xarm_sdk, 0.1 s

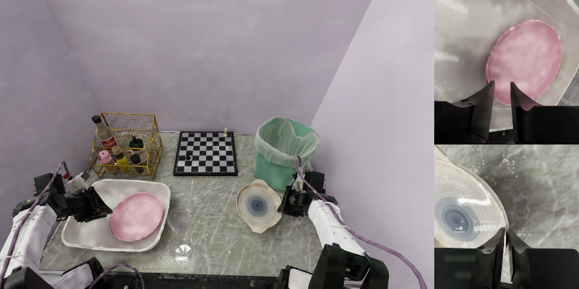R 264 -327 78, 51 16 -84, -17 -94 -28, 5. L 213 340 114, 54 -21 -81, 31 -85 42, 22. Camera -99 -64 803, 70 0 -71, 3 -100 2
right.set_servo_cartesian([264.3, -326.9, 78.5, -161.5, -27.3, -18.7])
right.set_gripper_position(51)
left.set_servo_cartesian([212.7, 340.3, 113.9, 152.7, -23.7, 31.5])
left.set_gripper_position(215)

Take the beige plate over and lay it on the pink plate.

right.set_servo_cartesian([279.2, -294.2, 108.6, -157.1, -35.0, -25.6])
right.set_gripper_position(0)
left.set_servo_cartesian([209.5, 326.6, 139.2, 156.1, -20.2, 35.3])
left.set_gripper_position(222)
